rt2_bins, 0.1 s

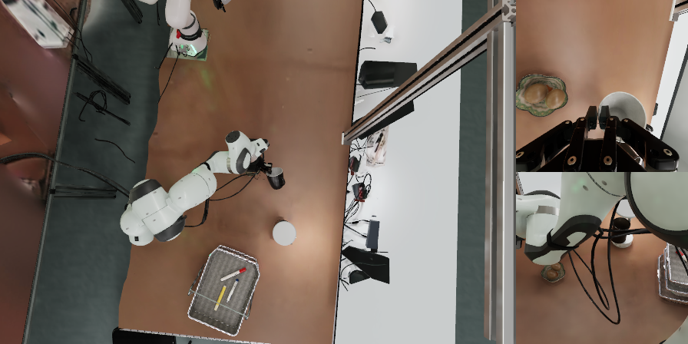R 531 277 127, 48 -21 -85, 87 -1 49, 4. Camera 498 129 1531, -1 10 -100, 99 11 0

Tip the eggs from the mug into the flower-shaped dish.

0 130 131 128 139 127 118 253
